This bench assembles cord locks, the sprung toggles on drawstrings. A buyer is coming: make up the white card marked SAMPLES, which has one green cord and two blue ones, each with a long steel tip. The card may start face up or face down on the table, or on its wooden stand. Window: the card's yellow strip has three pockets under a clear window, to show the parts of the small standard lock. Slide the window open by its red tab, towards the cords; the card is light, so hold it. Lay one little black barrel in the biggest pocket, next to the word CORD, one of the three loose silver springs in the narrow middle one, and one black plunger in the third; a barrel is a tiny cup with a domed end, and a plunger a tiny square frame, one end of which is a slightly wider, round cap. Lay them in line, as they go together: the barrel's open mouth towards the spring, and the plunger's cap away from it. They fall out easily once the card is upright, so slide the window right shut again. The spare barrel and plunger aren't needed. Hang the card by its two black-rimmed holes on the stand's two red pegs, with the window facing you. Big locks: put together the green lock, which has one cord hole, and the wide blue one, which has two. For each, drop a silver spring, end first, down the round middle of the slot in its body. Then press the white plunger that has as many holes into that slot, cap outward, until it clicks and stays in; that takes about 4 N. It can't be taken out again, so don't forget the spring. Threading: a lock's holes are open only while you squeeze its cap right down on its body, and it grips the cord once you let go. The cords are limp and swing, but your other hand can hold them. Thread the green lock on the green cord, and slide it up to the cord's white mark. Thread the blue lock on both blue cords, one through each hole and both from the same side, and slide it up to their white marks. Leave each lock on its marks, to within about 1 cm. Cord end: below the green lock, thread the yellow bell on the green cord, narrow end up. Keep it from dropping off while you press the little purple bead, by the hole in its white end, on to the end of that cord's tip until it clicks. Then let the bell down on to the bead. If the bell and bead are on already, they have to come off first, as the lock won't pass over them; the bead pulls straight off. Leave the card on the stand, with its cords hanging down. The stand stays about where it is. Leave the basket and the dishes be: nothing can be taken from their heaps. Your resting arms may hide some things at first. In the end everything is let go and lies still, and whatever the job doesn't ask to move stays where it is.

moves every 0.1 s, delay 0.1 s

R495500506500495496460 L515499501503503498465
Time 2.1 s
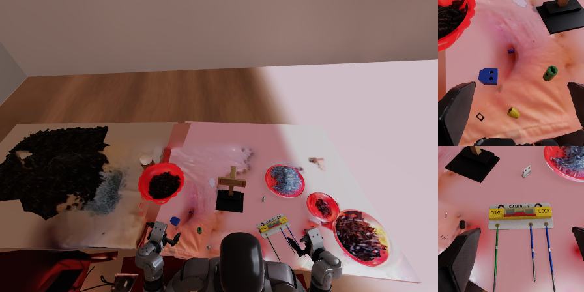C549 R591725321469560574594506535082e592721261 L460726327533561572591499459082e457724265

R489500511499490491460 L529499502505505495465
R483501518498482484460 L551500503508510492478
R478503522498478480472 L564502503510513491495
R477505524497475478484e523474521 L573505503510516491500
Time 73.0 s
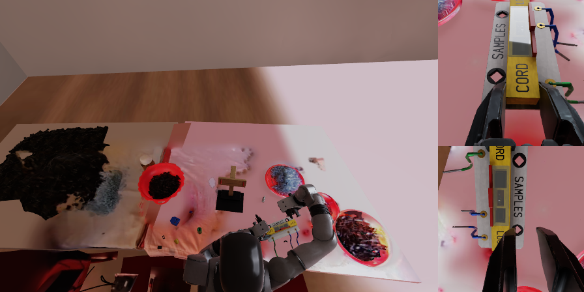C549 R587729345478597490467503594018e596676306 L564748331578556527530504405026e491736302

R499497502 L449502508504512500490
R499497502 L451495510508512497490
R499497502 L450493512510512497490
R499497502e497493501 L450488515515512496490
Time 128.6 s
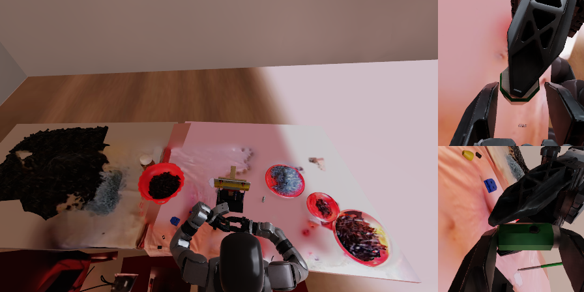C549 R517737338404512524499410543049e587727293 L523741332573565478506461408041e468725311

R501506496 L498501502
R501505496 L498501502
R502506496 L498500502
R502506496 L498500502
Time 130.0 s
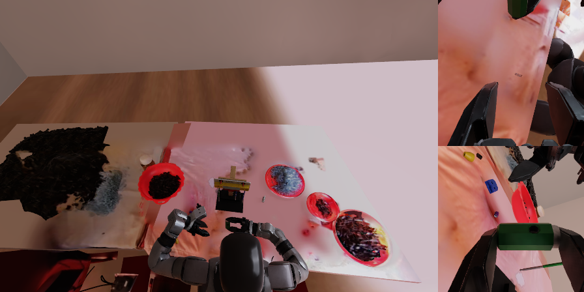C549 R518738337404510525503412547049e587728290 L496737329573568496527466410041e451717295

R514504492480508517490 L474494535508484504500
R513506494477510517490 L486497524504490503500e495487504
R510507497475510516490 L491500512501494502500e493486500
R507511502473510514490 L496500502
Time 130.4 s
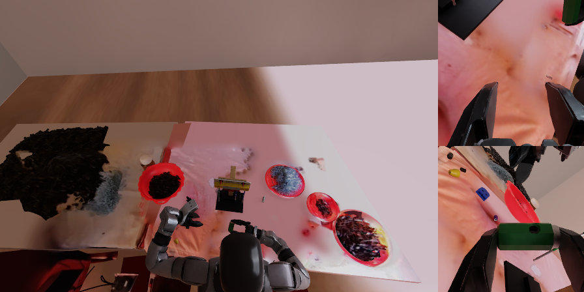C549 R522739335407496535527429565049e586729284 L490736338570571510539473412041e450715294

R504514506472511512490 L497499503
R500518512471511510490 L495499503
R496521516470511508490 L494500503500497502500
R490524524470511505490 L495499503501497502500
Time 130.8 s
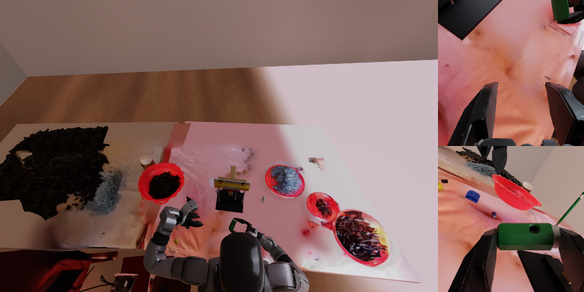C549 R523743340414497551548458578049e584731282 L491736338571569510539472412041e449713293

R487527530469512502490 L495499503500497502500e495490497
R481530538470512499490 L495499503e495489497
R479534543470512497490 L496499502
R476536546473511494490 L496500503
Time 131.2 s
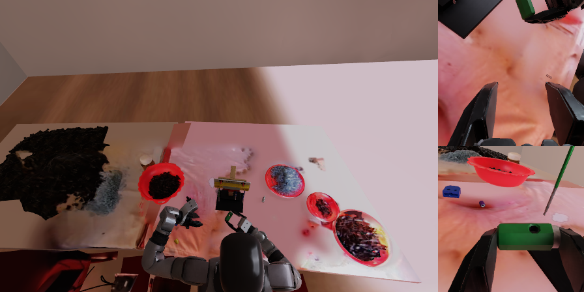C549 R517750355423512563561487578049e577733289 L491736338571570510539473412041e448711293

R479541547474511492490 L495499503
R479531538482508493490 L494499503
R483526528488505494490 L494499503
R488517516494502496490 L494499503
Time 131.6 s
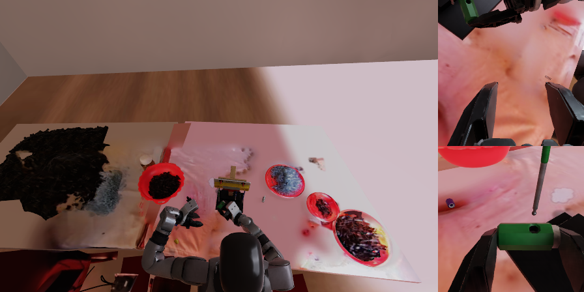C549 R509759370432532566569500572049e565732302 L491736338571570510539472412041e448711293

R491510510497500498490 L494499503
R495504503 L494499503
R496501500 L496499503
R497500498 L496499503
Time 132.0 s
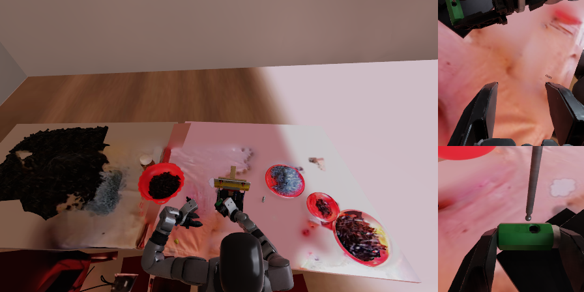C549 R508761373434535566571502570049e561731305 L490736338570570510540472412041e448711293

R497499498 L497499503
R496498498 L497499503
R496498498 L497499502e498494498
R496498498 L497499502e498494498
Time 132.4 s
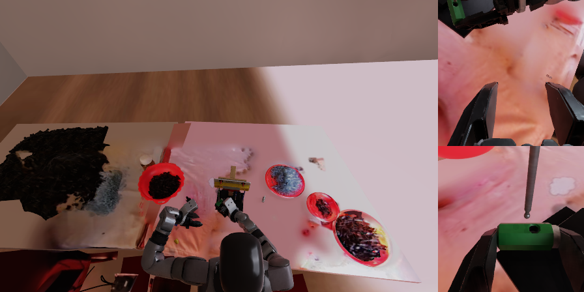C549 R508762373434535566571502570049e561731305 L490736338570570510540473412041e448711293

R496498498 L497499502
R496498498 L497499502
R496498498 L497499502
R496499498 L497499502
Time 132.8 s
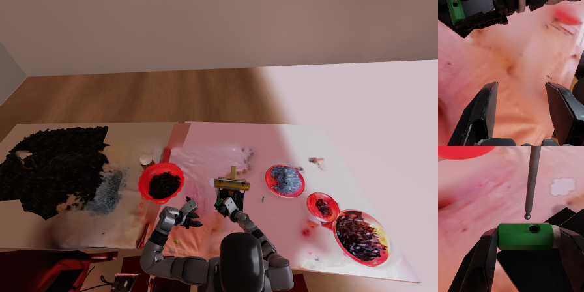C549 R508761373433534566571502571049e561731306 L490736338571570510540473412041e447710293

R497500498 L497499502
R498500498 L497499502
L497499502
L497499502
L497499502
L497499502
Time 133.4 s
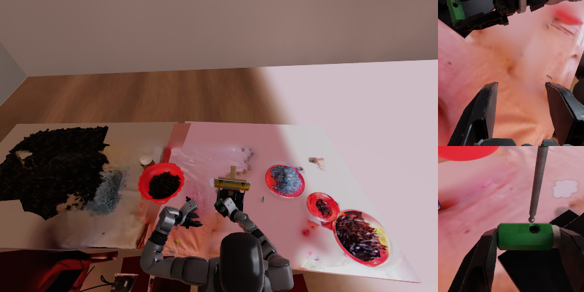C549 R507761373432534565570502571049e561731306 L490736338570571510540473413041e447710293

L498499502
L498499502
L499499501
hold
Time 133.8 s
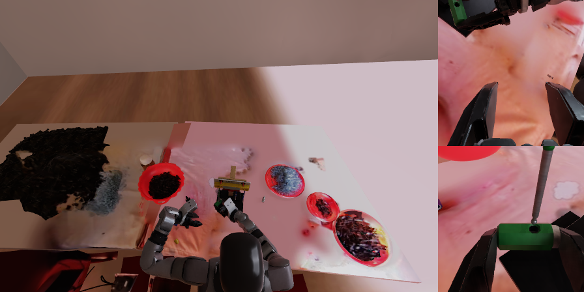C549 R507761373432534565570502572049e561731305 L490736339570571511541473413041e447709293

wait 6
R500498499
R500496499
R500495498
R500495499
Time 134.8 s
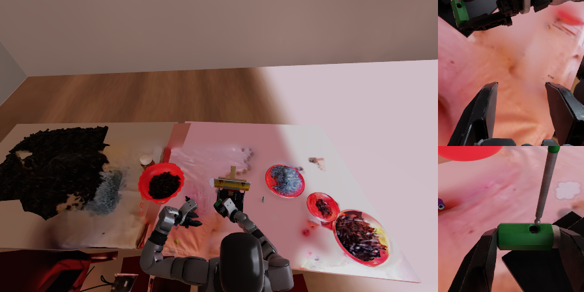C549 R506760372432534565569502572049e561731305 L490736339570571511541473413041e447709292

R499497499
hold
hold
hold
